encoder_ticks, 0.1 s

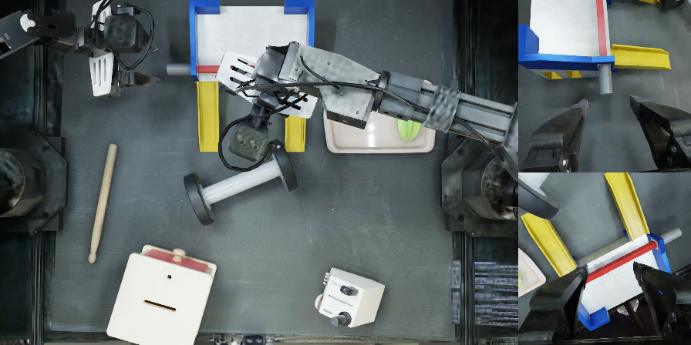R joints -19 17 -7 2 65 -88, 154 0 153, 6 23 -97, 35 91 23, 52. L joints 54 -7 44 -52 39 90, 215 182 104, 0 -64 -77, -100 -2 1, 51. Camera -1 1 854, 3 -1 -100, 1 -100 1
1827,2241,1969,2073,2791,1051,52,2667,1968,2548,1452,2495,3071,51

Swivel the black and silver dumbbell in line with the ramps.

1855,2257,1919,2068,2800,1150,52,2667,1968,2548,1452,2495,3071,52
